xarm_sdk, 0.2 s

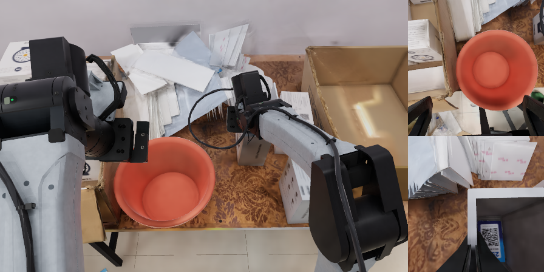R 490 -65 132, 63 -2 -77, -3 -100 0, 5. L 274 209 314, 46 -2 -89, -3 -100 1, 98. Camera -9 51 720, 60 -1 -80, -1 -100 0
right.set_servo_cartesian([489.6, -65.2, 131.9, -179.9, -39.3, -1.5])
right.set_gripper_position(46)
left.set_servo_cartesian([274.4, 208.6, 314.5, 179.6, -27.3, -1.3])
left.set_gripper_position(850)

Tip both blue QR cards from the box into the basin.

right.set_servo_cartesian([489.4, -64.4, 142.1, -180.0, -39.3, -1.4])
right.set_gripper_position(0)
left.set_servo_cartesian([274.5, 208.6, 314.6, 179.6, -27.3, -1.3])
